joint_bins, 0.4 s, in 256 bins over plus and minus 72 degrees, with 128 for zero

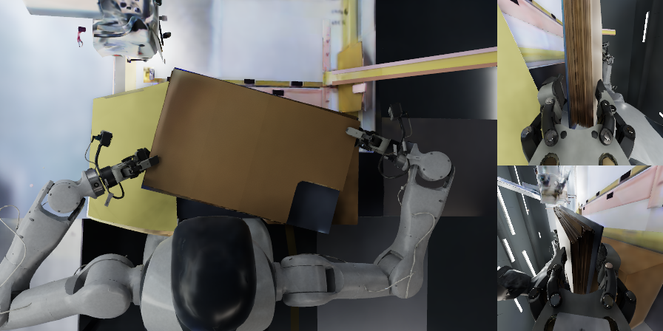R joints -99 -15 119 -84 53 6 81, 394 -400 193, 42 85 -32, -4 -34 -94, 57. L joints 137 -20 -132 -135 -53 -3 -36, 314 159 198, 41 -88 -23, -13 -31 94, 55. Camera 270 -10 1417, 2 -8 -100, 0 -100 8

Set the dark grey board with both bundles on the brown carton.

102 101 176 116 110 141 136 108 128 198 138 159 97 92 139 103
